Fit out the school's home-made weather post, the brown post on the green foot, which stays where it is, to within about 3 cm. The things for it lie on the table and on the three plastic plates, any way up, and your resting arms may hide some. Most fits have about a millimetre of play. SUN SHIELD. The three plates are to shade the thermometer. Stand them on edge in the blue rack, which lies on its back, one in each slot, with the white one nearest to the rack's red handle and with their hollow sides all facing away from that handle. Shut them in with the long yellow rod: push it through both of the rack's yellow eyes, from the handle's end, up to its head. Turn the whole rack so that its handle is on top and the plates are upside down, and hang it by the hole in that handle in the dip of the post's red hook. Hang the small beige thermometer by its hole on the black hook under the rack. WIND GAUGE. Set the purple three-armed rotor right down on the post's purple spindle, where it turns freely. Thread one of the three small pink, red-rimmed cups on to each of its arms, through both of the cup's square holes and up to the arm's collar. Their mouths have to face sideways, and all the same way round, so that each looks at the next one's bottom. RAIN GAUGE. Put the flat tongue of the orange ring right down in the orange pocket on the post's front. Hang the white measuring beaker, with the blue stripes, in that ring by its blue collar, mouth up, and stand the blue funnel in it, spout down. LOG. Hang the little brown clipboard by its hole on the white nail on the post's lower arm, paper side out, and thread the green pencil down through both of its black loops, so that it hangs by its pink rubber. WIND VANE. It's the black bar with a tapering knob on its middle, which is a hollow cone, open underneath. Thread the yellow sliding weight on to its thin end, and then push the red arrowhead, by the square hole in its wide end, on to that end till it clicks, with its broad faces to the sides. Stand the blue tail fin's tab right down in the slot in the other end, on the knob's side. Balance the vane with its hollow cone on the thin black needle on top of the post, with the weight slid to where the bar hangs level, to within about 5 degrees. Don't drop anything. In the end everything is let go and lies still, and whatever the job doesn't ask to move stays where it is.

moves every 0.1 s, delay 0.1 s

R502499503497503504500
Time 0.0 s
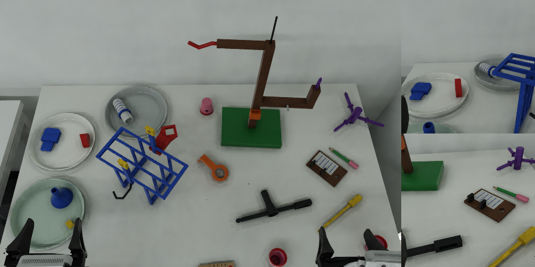C560 R575691298503532595600505496089 L426678303501508600600502499089

R504498506494505508500
R503499509491507513500
R502494512491508516500
R503494514490510517500
R504496514489511517500
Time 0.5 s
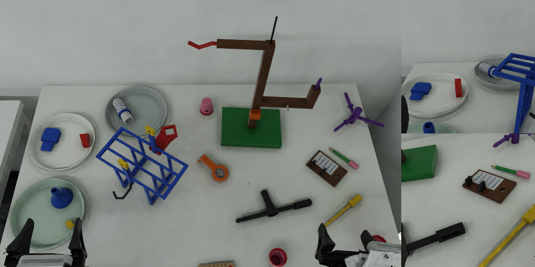C560 R576694299504545589598518487089 L426678303501508600600502499089

R504496516490512516500
R504496517491512516500
R505497517491513515500
R506499517490514515500
R507500517490515514500
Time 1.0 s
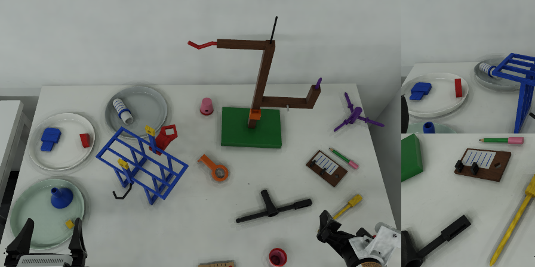C560 R577696304504560580587538467089 L426678303501508600600502499089

R506501517490515514500
R505502516489515515495
R505504515489514515495
R505505515489514514500
R505505515489515514500
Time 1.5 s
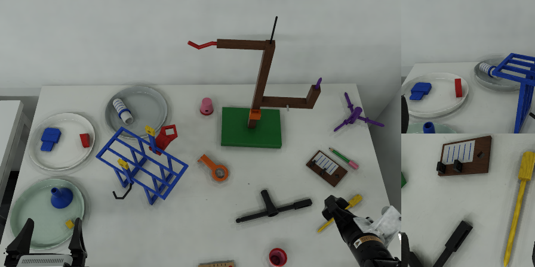C560 R579698310506572569567548444085 L426678303501508600600502499089

R505504516489516514500
R506504516490516514500
R505504515490516514500
R505505515490516514500
R505505514490517513500
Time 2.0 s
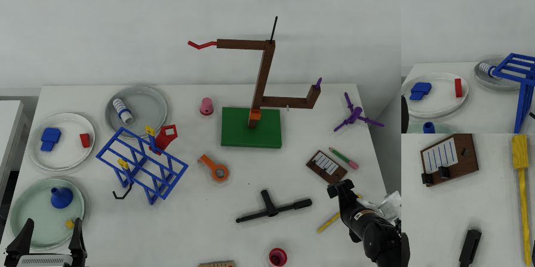C560 R581701317504582557542550424085 L426678303501508600600502499089

R505505514490517513500
R505504514490518513495
R504504513490518513495
R504504513490518513500
R504504513490518513500
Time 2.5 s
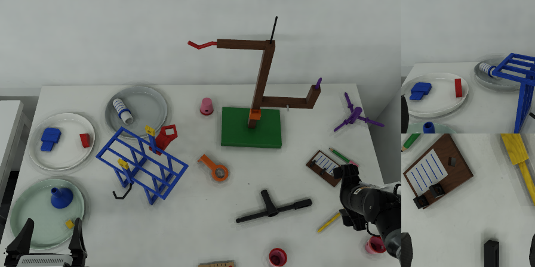C560 R583705325501589545513545411081 L426678303501508600600502499089

R504504512490518513500
R503503512490518513500
R503502511491518512500
R503502511491518512500
R502501511490519512500
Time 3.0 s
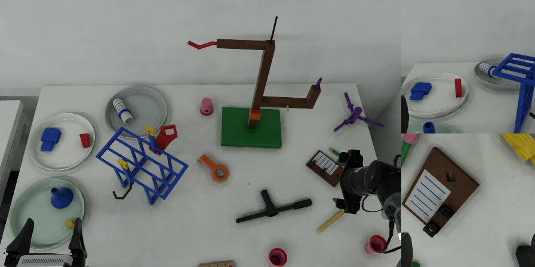C560 R585709333497593536482535408081 L426678303501508600600502499089

R502500511490519512500
R502499510490519512500
R502499510491519512500
R501498509491519513500
R500496507491517512500
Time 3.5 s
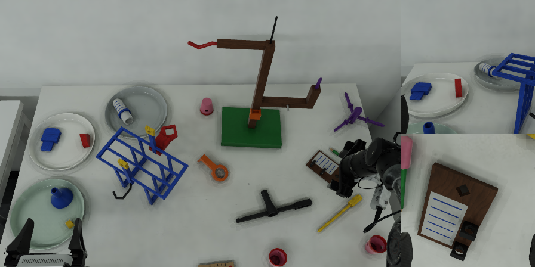C560 R587714342492596528452521415081 L426678303501508600600502499089

R499493503493513509500
R498491500494510508500
R497490499494508507500
R497489498494508507500
R496488497494507507500
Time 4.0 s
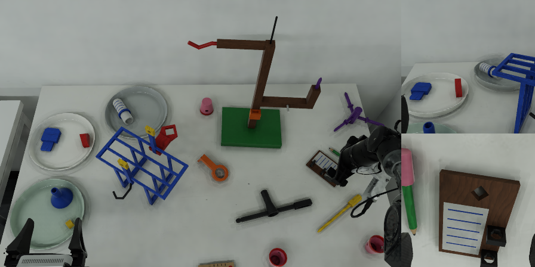C560 R589717348488596524436511424081 L426678303501508600600502499089

R496486497495507506500
R496485497496506506500
R496485496496505505500
R495484493497502504500
R495483491497500503500
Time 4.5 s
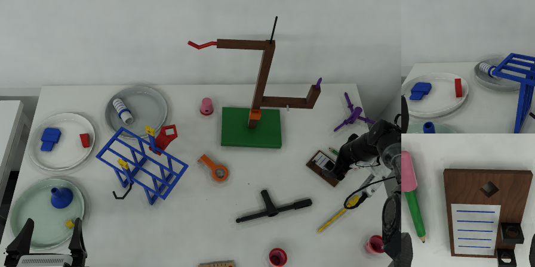C560 R590719351486596522428505431081 L426678303501508600600502499089

R495482490498499503500
R494481490498499503500
R494482489498499503500
R495482489498499503500
R495483490498499502500
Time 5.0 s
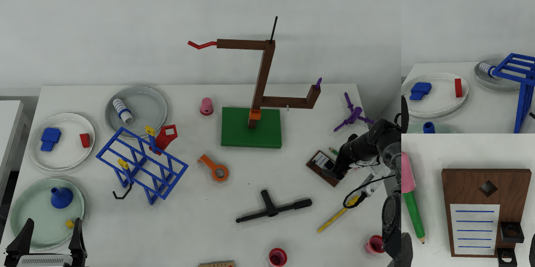C560 R589718351485597522427504432081 L426678303501508600600502499089

R496487492
R497493495
R498498497
hold
hold
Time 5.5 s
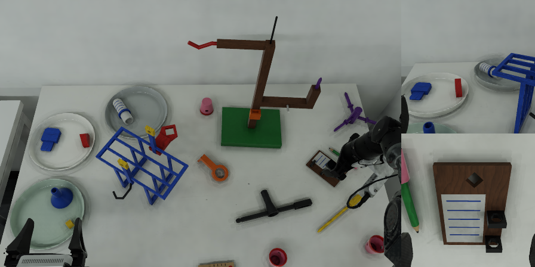C560 R588714349483597520428502431081 L426678303501508600600502499089

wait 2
R495510501500498500500
R491519502500496500500
R491520502500496500500
R492524502
R494524502
R495523503
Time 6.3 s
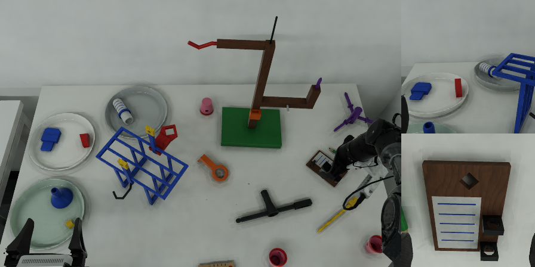C560 R586718349483597519429502429081 L426678303501508600600502499089

R496517502
R496515501
R497515501
R497516501
R497517501499500500500
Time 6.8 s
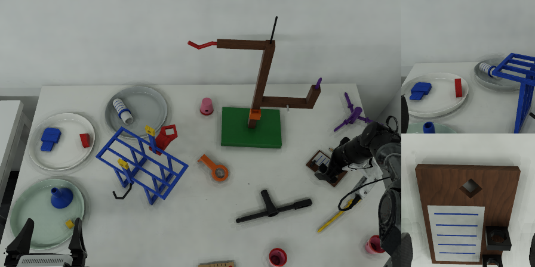C560 R585723350483597520429502429081 L426678303501508600600502499089

R497516501
R498512500
R500507500500501500500
R500505500
R500505500
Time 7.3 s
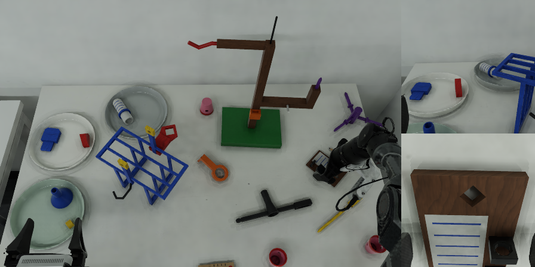C560 R585725351483597519429501429081 L426678303501508600600502499089

R500505500
R500505499
R500505499
R499505499
R499504499
R499503499
hold
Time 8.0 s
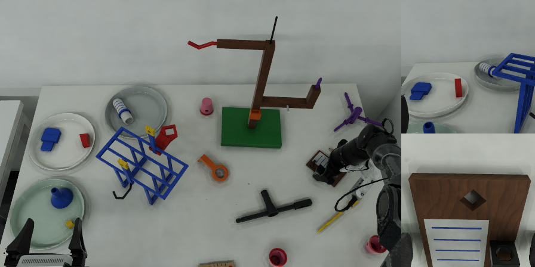C560 R585726351483597520429502430081 L426678303501508600600502499089

hold
hold
hold
R500500500500500500470
R500500501500500500470
R500500501500500500482
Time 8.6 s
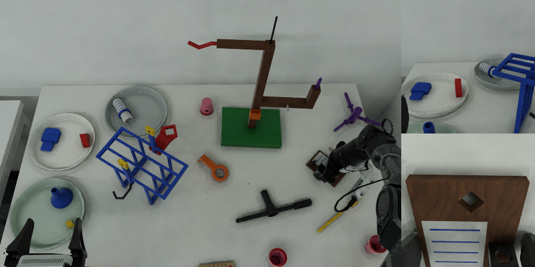C560 R585727351483597520429502430065 L426678303501508600600502499089

R500499500500500501490
R500500500500500501490
R500500500500500500490
hold
hold
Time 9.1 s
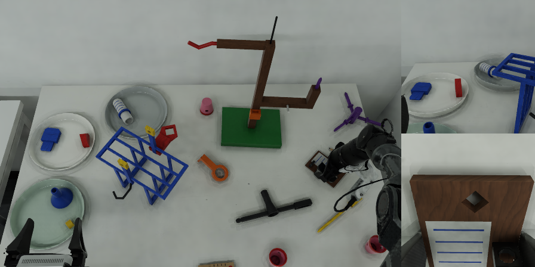C560 R585727351483596520429501430061 L426678303501508600600502499089

R505482501500501499490
R509464501501502499490
R503463502505496497490
R497469501508490496490
R493478500511484493490
R491484499512481492490
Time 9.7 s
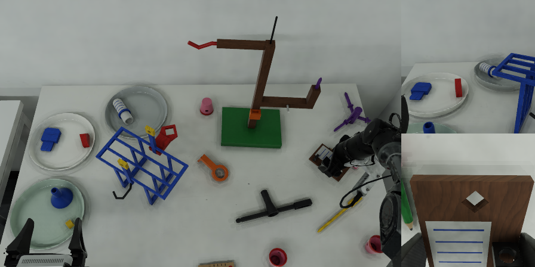C560 R585718351483596523432506427061 L426678303501508600600502499089

R491485502514481491490
R492484504515481490490
R491484506515481490490
R491484506515481490490
R490484507516481489490
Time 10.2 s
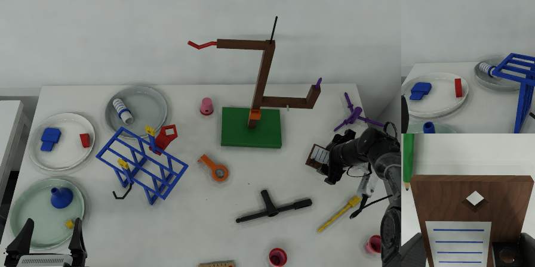C560 R581714350486593533455523414061 L426678303501508600600502499089

R490485507516481489490
R490484508516482488490
R490484508516482488490
R491484508517482487490
R491484509517483486490
